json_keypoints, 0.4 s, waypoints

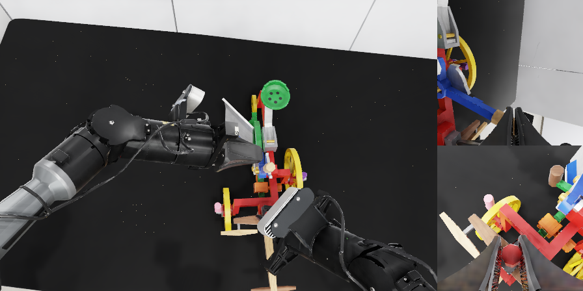R 242 -74 145, 41 58 -71, 82 -58 1, 13. L 322 -41 218, 12 -91 -40, 7 -40 91, 0. Camera 103 -8 800, 36 3 -93, 9 -100 0
{"right": {"points": [192.6, -143.1, 230.0, 228.9, -64.5, 145.3, 255.6, -83.5, 145.5]}, "left": {"points": [307.6, 68.2, 265.9, 322.5, -44.7, 226.7, 321.2, -36.7, 208.4]}}

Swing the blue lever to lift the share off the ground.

{"right": {"points": [192.5, -143.1, 230.0, 234.1, -68.4, 145.2, 250.4, -80.0, 145.3]}, "left": {"points": [313.9, 73.7, 266.6, 332.9, -38.4, 227.2, 331.6, -30.4, 208.9]}}
